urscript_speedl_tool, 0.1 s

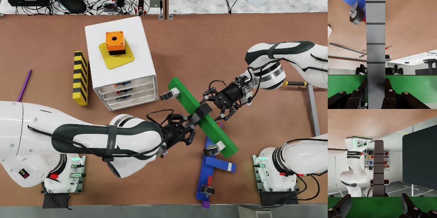R 169 770 271, -80 10 -59, 59 1 -80, 87. L 110 730 228, 73 41 55, -60 -1 80, 30. Camera 1039, 0 93 36, 100 1 0

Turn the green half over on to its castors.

speedl(in_tool([-0.004, 0.004, 0.006, 0.00, 0.00, 0.00]), a=5) # right
rq_move(5) # right
speedl(in_tool([0.005, 0.001, 0.004, 0.00, 0.00, 0.00]), a=5) # left
rq_move(255) # left
